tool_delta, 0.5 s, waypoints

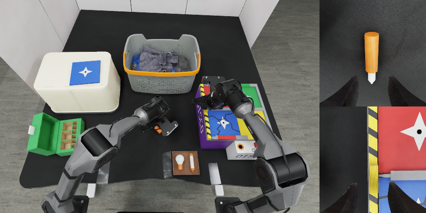R 220 675 394, 0 95 30, 100 0 0, 35. L -8 797 367, -7 98 17, -74 6 -67, 34. Camera 857, 2 87 50, 100 -2 0

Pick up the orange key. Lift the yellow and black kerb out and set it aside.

R502501533501501500501 L500499546500499499501
